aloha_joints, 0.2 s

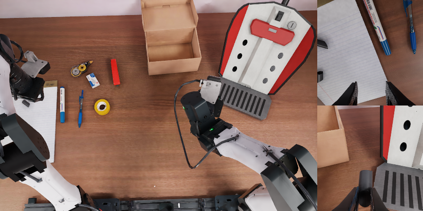R joints 33 89 36 12 44 27, 364 -145 117, 84 -27 -48, -27 -96 6, 13. L joints 23 114 104 -81 0 41, 343 399 150, -3 -2 -100, -29 -96 2, 29. Camera 18 25 913, 35 -1 -94, -3 -100 0
[0.404, 1.993, 1.811, -1.416, 0.000, 0.710, 0.31, 0.583, 1.556, 0.634, 0.202, 0.763, 0.473, 0.14]

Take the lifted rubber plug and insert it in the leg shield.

[0.479, 2.097, 1.891, -1.434, -0.100, 0.876, 0.30, 0.488, 1.564, 0.610, 0.236, 0.690, 0.464, 0.00]
